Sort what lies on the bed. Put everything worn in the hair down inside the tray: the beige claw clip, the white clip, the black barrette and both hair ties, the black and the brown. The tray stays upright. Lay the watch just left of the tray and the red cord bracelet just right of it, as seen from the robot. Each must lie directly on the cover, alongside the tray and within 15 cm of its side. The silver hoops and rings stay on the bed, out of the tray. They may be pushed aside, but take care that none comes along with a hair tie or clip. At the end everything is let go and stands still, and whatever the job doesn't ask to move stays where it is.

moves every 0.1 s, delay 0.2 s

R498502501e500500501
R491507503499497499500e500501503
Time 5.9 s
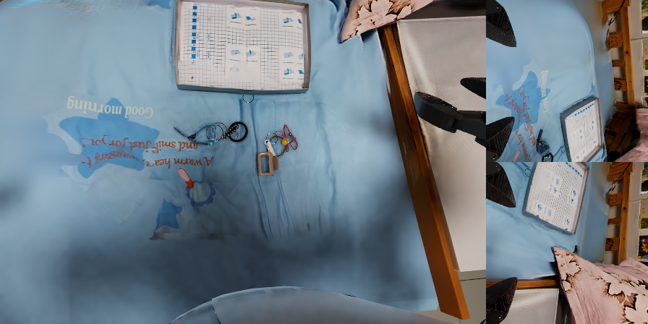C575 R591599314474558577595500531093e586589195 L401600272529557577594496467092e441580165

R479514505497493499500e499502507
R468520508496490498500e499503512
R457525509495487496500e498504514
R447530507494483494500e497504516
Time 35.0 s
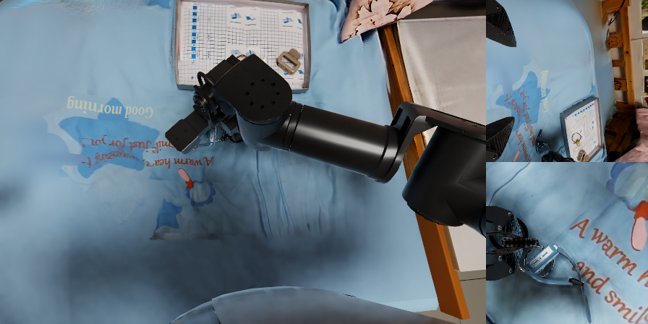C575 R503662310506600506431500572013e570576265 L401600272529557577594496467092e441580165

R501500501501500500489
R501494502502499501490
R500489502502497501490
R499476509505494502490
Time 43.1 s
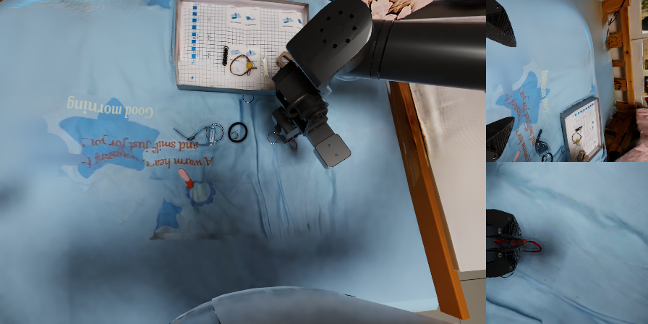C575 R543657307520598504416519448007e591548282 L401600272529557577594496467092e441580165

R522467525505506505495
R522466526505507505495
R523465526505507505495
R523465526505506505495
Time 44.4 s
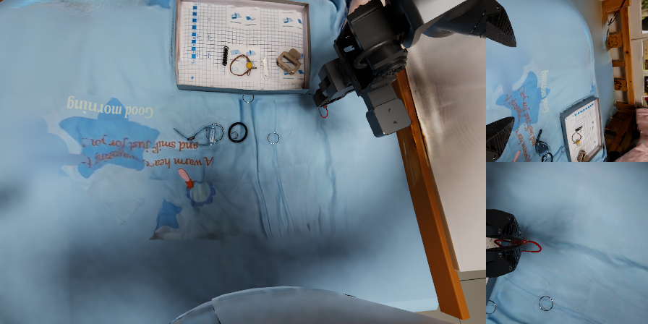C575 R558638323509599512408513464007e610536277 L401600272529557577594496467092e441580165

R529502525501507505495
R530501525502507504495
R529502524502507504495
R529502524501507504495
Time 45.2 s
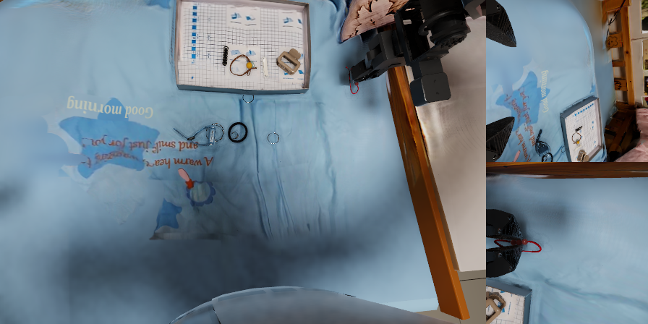C575 R580641340498599514402501481007e614534275 L401600272529557577594496467092e441580165

R513500512501503502495
R510500510
R508500508500502501495
R505500506
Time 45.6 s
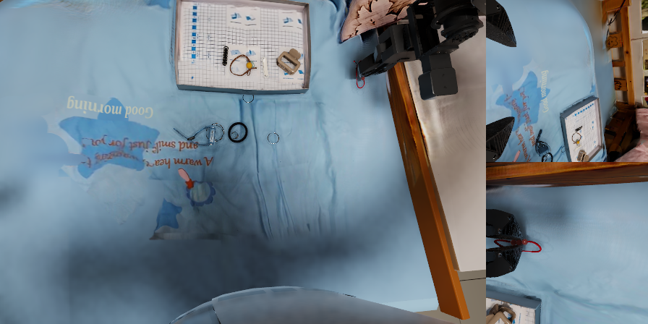C575 R585641344496599515401498485007e614534275 L401600272529557577594496467092e441580165

R505500505500501501495
R504500504
R505500504501501501495
R504500504
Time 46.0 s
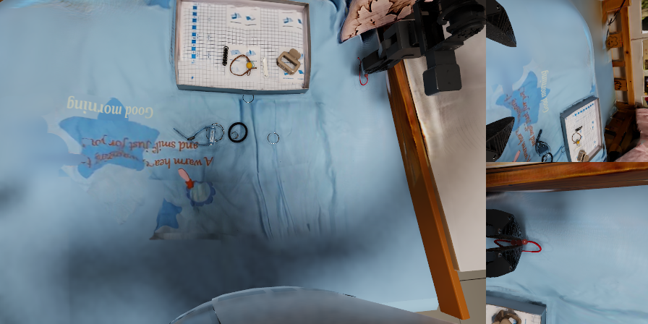C575 R587641346495599515401497487007e613534276 L401600272529557577594496467092e441580165

R505500504
R504500502
hold
hold
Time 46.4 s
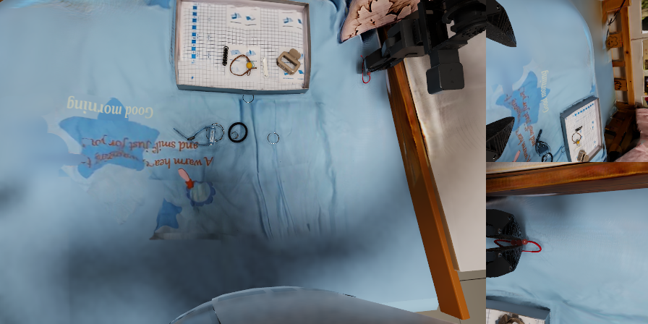C575 R589642348494599516401496488007e613534276 L401600272529557577594496467092e441580165

hold
hold
hold
hold
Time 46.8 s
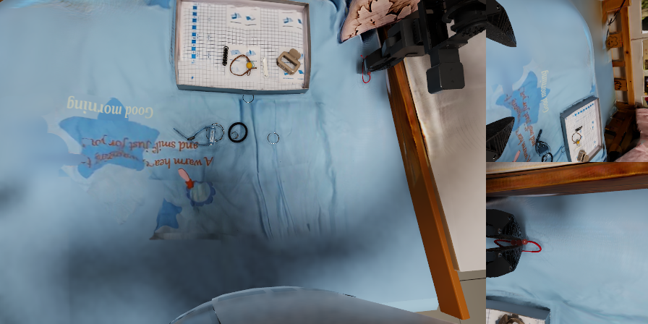C575 R589641348494599516401496488007e612534276 L401600272529557577594496467092e441580165

R500502500
R500504500
R500506500
R500507499
R500507498
R500507499
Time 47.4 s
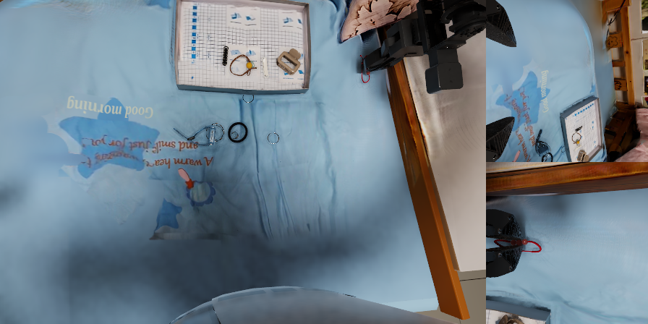C575 R589642349494598516401496488007e612535276 L401600272529557577594496467092e441580165

R500506499
R500506499
R501506499
R500507498
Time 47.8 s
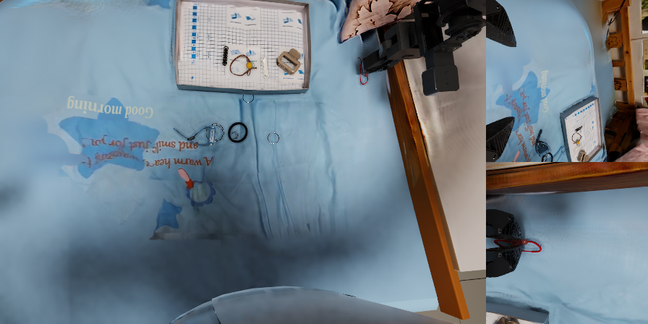C575 R589644349494598516401496488007e611535277 L401600272529557577594496467092e441580165

R500507498
R500508498
R500500500
R500500500
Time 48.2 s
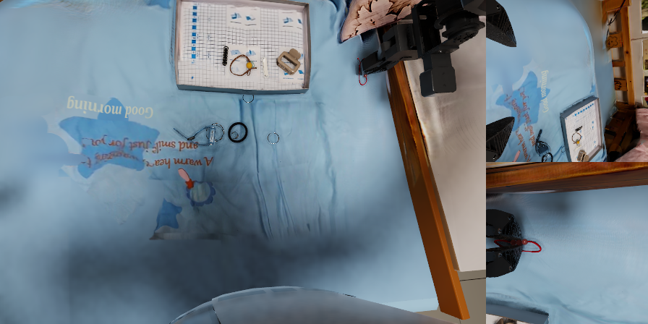C575 R589645349494598517401496488007e610536277 L401600272529557577594496467092e441580165

hold
hold
R500501500501500500518
R500501500501500500518
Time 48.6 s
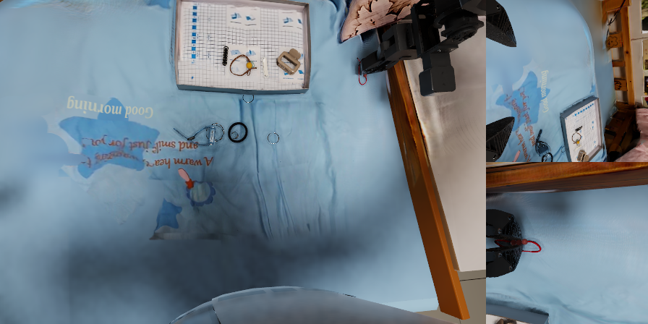C575 R589645349494599516401496488007e610536277 L401600272529557577594496467092e441580165

R501501498500500500515
R502501499500500500506
hold
hold
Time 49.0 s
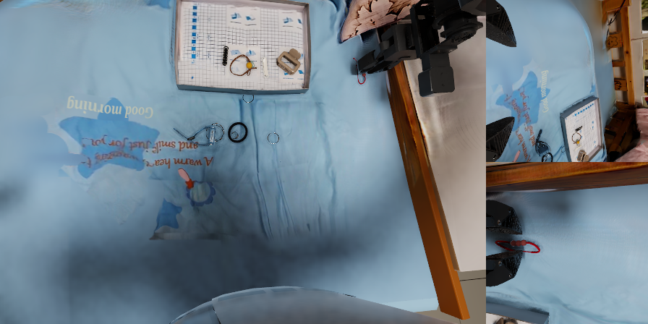C575 R589646349494598517401496487023e610536277 L401600272529557577594496467092e441580165

hold
hold
R499476497
R500452493
R499441485
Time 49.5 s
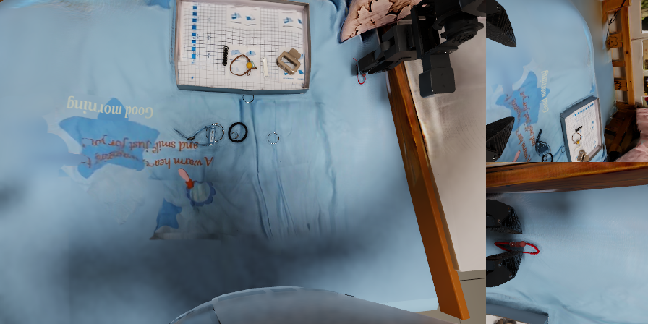C575 R589645348494599516401496487023e612535276 L401600272529557577594496467092e441580165

R498446472
R498470477
R498489495
R497498501
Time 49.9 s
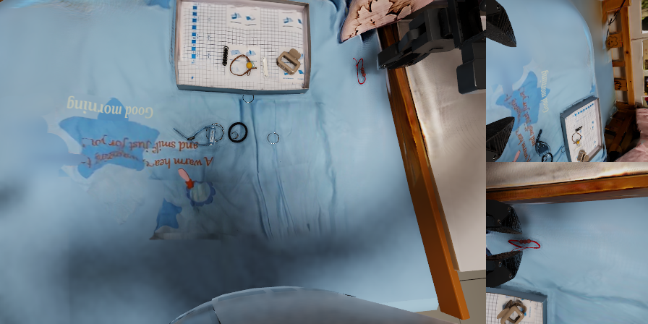C575 R590627340495599516401497488023e623528269 L401600272529557577594496467092e441580165

R498498502
R498498502
R499498502
R499498501
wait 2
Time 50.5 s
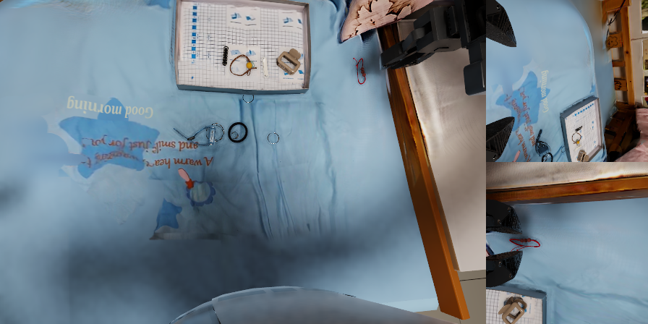C575 R589625339494598517401496488023e625527267 L401600272529557577594496467092e441581165

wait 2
L501502501e500501501
L505506505500501499500e500503504
L510512512499502497500e500506509
L516519518499503496500e500509514
L524523524499505496500e501510517
L531528530498506495500e502512521
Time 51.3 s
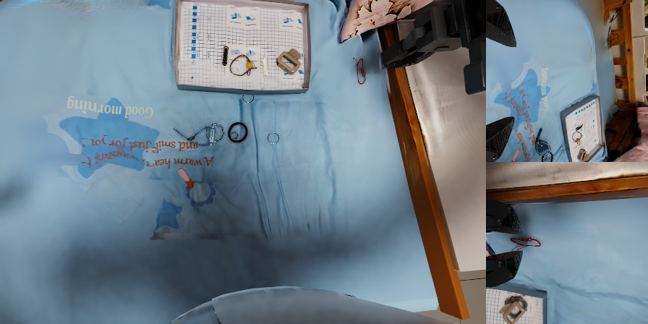C575 R589624339494598517401496487023e625527267 L403604275531557576594494466092e441582168

L540531534497508495500e502513525
L548532538497510496500e503514528
L556532540497512497500e504513531
L564532541497514498500e504513534
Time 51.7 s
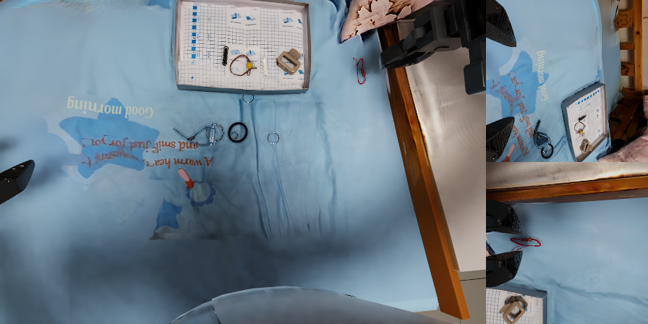C575 R589624339494598517401496487023e625527267 L415615286540558571590488458092e442587176

L571531540496516499500e505512536
L577529538496517501500e505510538
L581525534496519504500e505508538
L582523529497521506500e506506538
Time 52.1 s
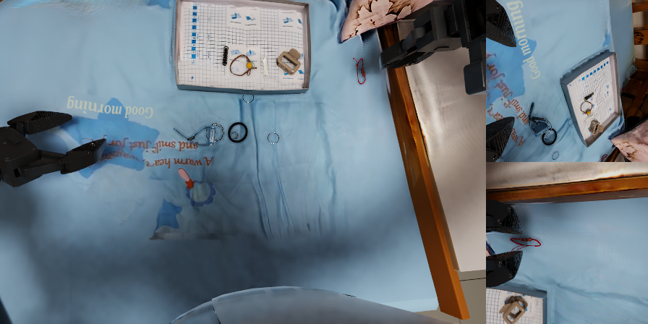C575 R589624339494598517401496487023e625527267 L440629302553561559581484443092e444591189

L581520524498522509500e506505538
L578519518499522511500e507503537
L573517513500522513500e507501536
L565516509501522515500e506499534
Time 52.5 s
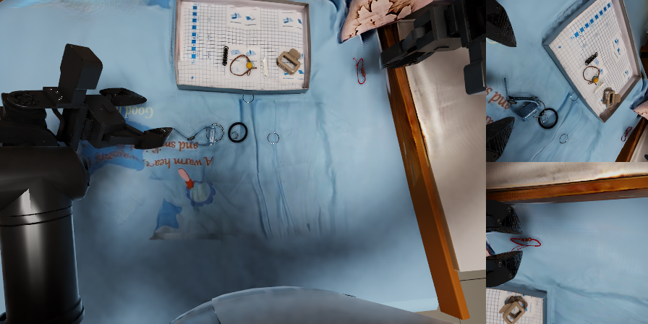C575 R589624339494598517401496487023e625527267 L470639312559570540564489424092e446594204

L558514506502521517500e506498533
L550513504504520518500e505497530
L542512502505519518500e505496527
L532512502505518518500e504495525
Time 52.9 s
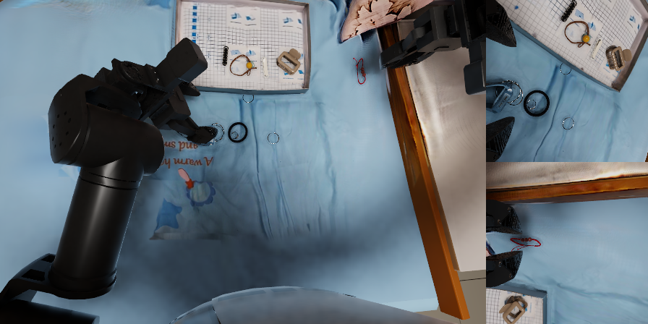C575 R589624339494598517401496487023e625527267 L492645316553581526544501410092e449594216

L525510502505516516500e503495522
L519508502505514515500e503495519
L514507502505512514500e502496515
L510505501505510511500e501496512
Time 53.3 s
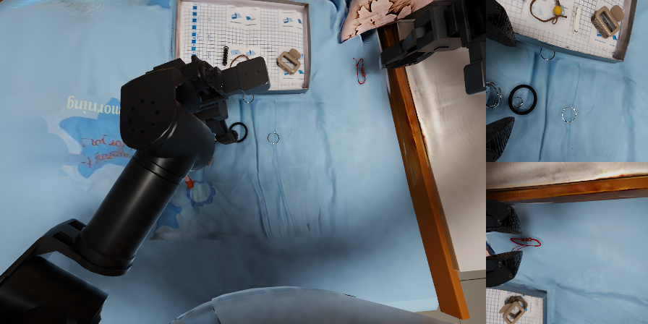C575 R589624339494598517401496487023e625527267 L506649317536591521516517403092e451592226

L507504501504507508500e500497508
L502503501502504505500e500498505
Le500499503
hold
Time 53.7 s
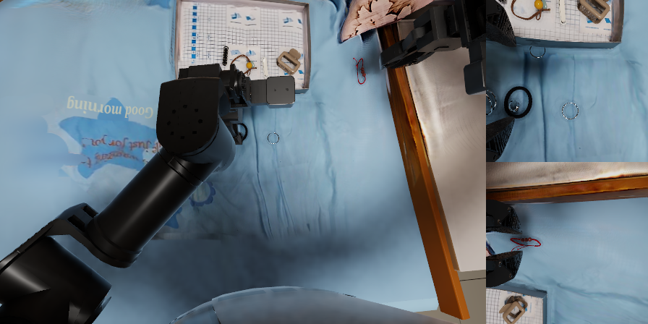C575 R589624339494598517401496487023e625527267 L510651318525594523502524403092e451591230

hold
hold
hold
L499504499500500500460
L498507498500500500460
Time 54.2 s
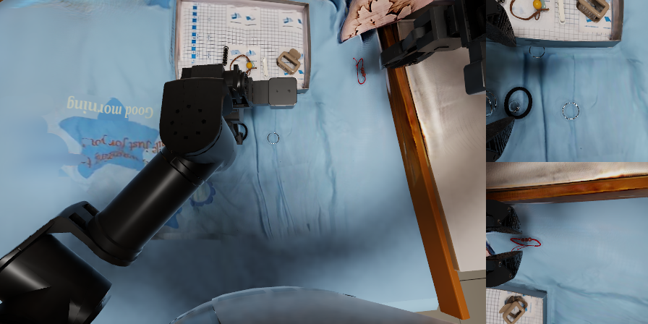C575 R589624339494598517401496487023e625527267 L510651318525594523501524403092e451590231

L497510497500500500460
L496510497500500500460e488498504
L496510497499500500460e487497506
L495508498500500501470
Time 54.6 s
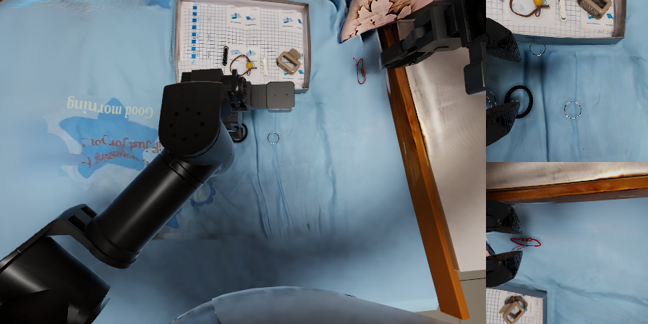C575 R589624339494598517401496487023e625527267 L509654317525594524501524403051e450591230

L497508498500500500483
L497509496500500500495
L498510499e493498504
L501510501e495497507
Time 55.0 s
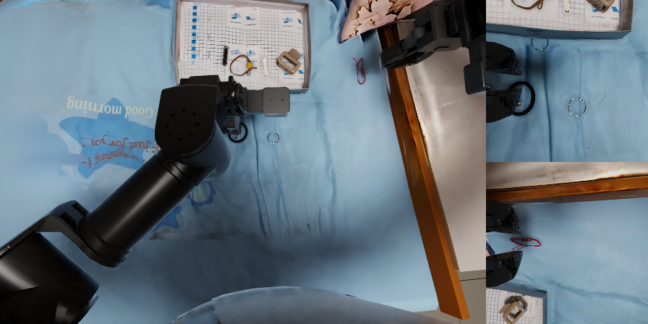C575 R589624339494598517401496487023e625527267 L508657316525594523500524403017e447590231

L500509503
L502509502
L503506501500500500484
L504501500500500500484
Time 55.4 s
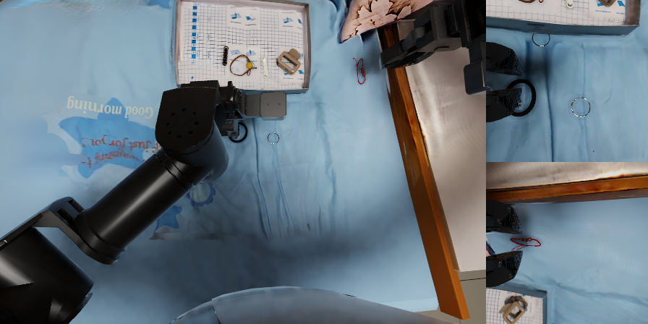C575 R589624339494598517401496487023e625527267 L507661317524594524501524403017e446589232

L503500500500500499490
L503499500e498499503
L502500500
hold
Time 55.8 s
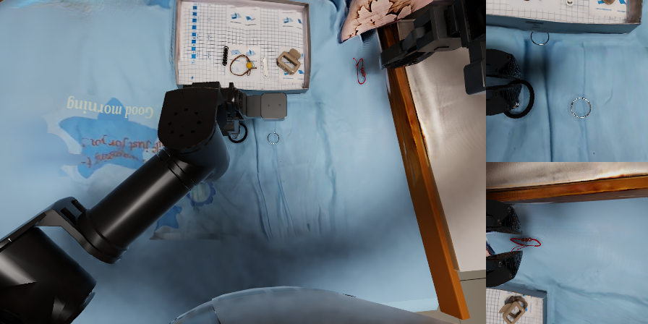C575 R589624339494598517401496487023e625527267 L508662317524594524501524403005e447589233

L502493500500501501496
L501486500501502501496
L495470512503503503496
L488459521503504504496
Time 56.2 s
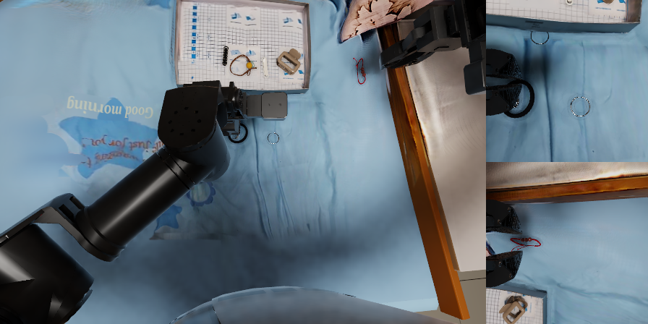C575 R589624339494598517401496487023e625527267 L508661317524594523500524403005e445588234

L487450529504505504496e482482530
L485450529504506505496e481479531
L490470519503504503496
L497489508
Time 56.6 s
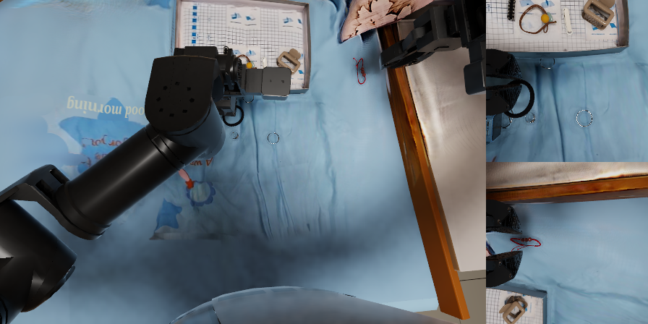C575 R589624339494598517401496487023e625527267 L504645324520595524493526404005e441585241

hold
hold
hold
L500501503501501501496e501499502
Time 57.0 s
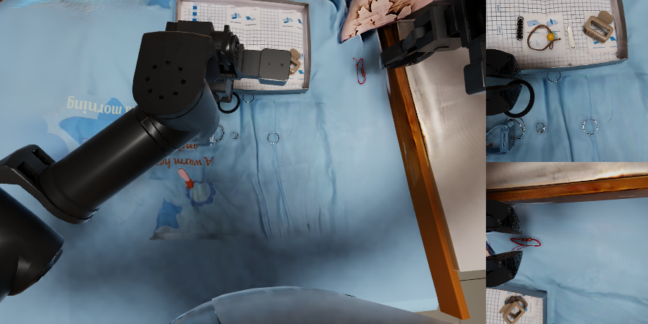C575 R589624339494598517401496487023e625527267 L502640327519595526490528405005e439581246

L497504514502505504496e501494509
L492507529504511508496e502488519
L487507542505514511496e502481527
L482506547505516512496e503476531
L478503549504516512496e503473532
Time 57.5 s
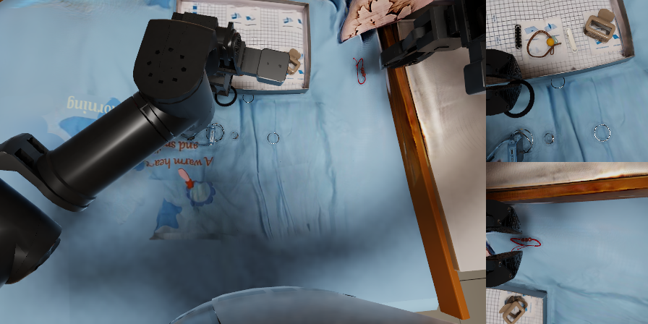C575 R589624339494598517401496487023e625527267 L500643335515595527477530407005e439578250

L475499546503514510496e503472530
L476495540502512508496e503473525
L479493531502509506496e502478519
L486494520501505503496e501486512
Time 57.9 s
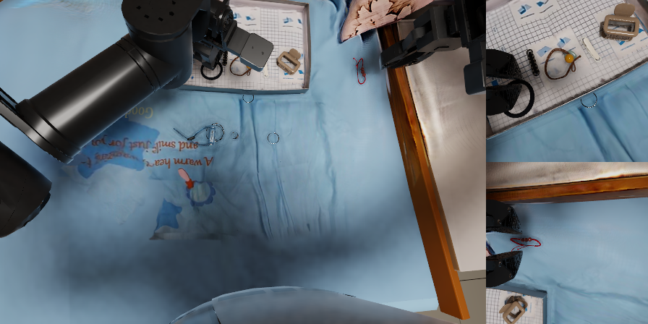C575 R589624339494598517401496487023e625527267 L493644350508595529455530416005e439570260

L495497508e501494505
L500499502
L503499500
L503500500
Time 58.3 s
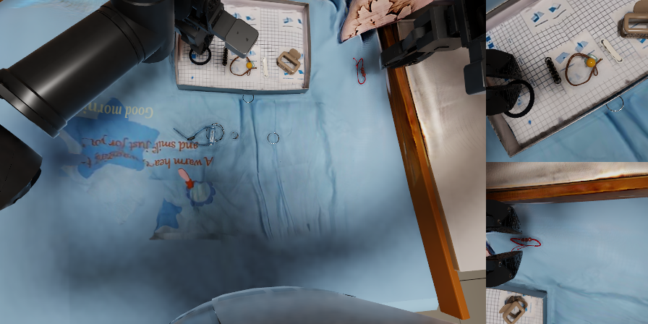C575 R589624339494598517401496487023e625527267 L486643359506595530447528420005e440563266

L503500500
hold
hold
hold
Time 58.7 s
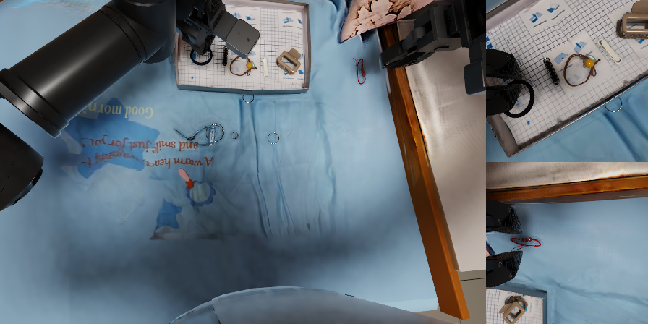C575 R589624339494598517401496487023e625527267 L487643359506595530446528420005e440563266

L500505503
L500510506
L499513506
L499513506
L499510505
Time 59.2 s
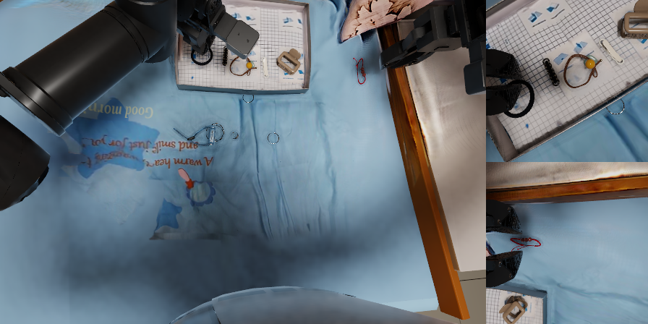C575 R589624339494598517401496487023e625527267 L487644360506595530446529421005e442563266

L500509502
L500510500
L500507499500500500516
L499504499500500500516
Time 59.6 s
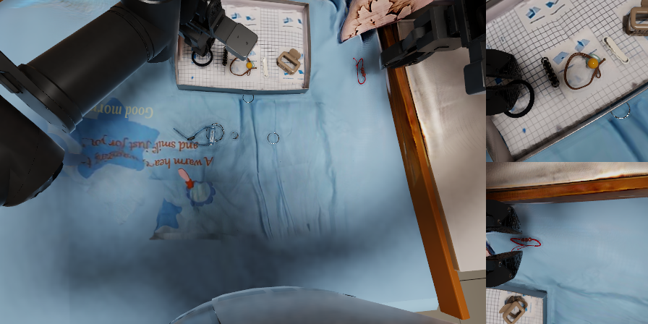C575 R589624339494598517401496487023e625527267 L487649362506595530446529421005e446562268

L500502499500500500513
L499501499500500501506
hold
hold
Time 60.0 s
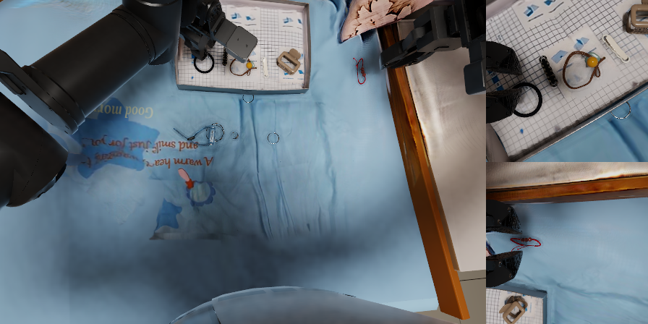C575 R589624339494598517401496487023e625527267 L487650362506595530446529421019e446563268

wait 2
L500484495
L501468491
L502463483501501499510e466499492
L502468475501500499510e465501489
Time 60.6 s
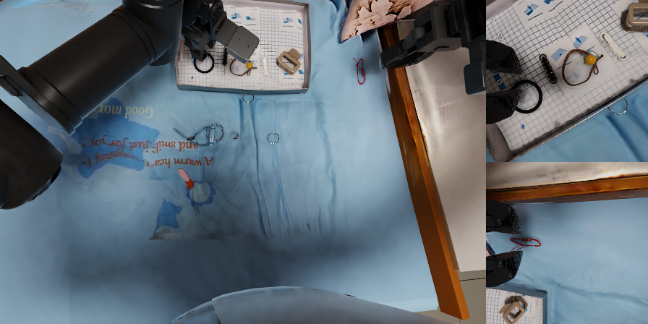C575 R589624339494598517401496487023e625527267 L487647360505595530446527420020e444563267

L500484481500501500508
L501496493
L498501499
L498501500
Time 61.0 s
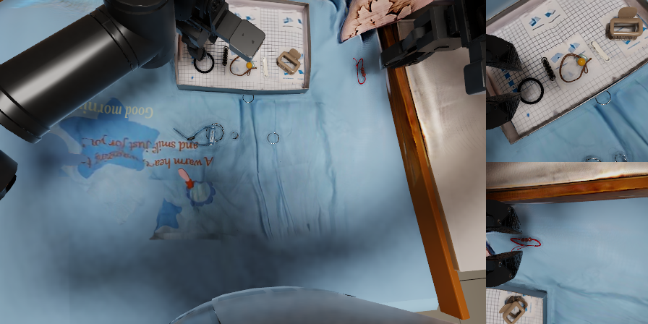C575 R589624339494598517401496487023e625527267 L488636353506595530446529421029e434563264

hold
hold
hold
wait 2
L502500496500503501500e498499500
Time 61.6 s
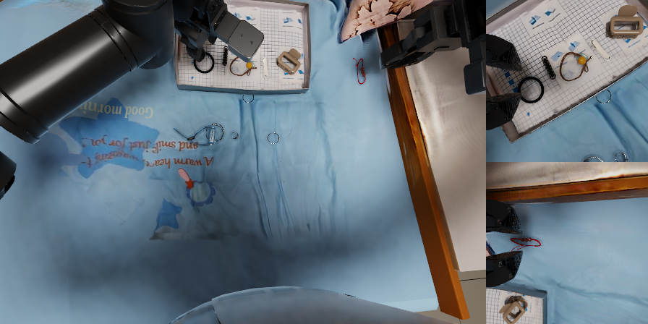C575 R589624339494598517401496487023e625527267 L488637353506595530446528421030e433563264

L509501486499512503500e495498500
L517504471498523506500e491496499
L519508455497531509500e487494499
L515513441495537512500e484492499
L507516432494539513500e483491498
